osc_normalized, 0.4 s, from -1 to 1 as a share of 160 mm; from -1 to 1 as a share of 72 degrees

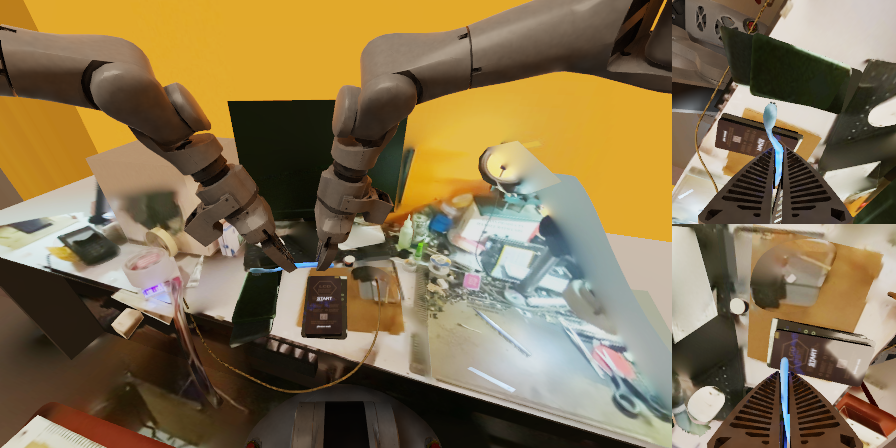R 337 54 101, 14 23 -96, -97 -14 -18, 9. L 318 120 117, 14 -40 -91, 95 32 0, 9. Base. Camera -120 23 508, 84 0 -55, 0 -100 0

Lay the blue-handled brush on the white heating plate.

[0.002, 0.000, 0.001, 0.000, 0.000, 0.000, 0.94, 0.000, 0.000, 0.000, 0.000, 0.000, 0.000, 0.95, 0.000, 0.000, 0.000]
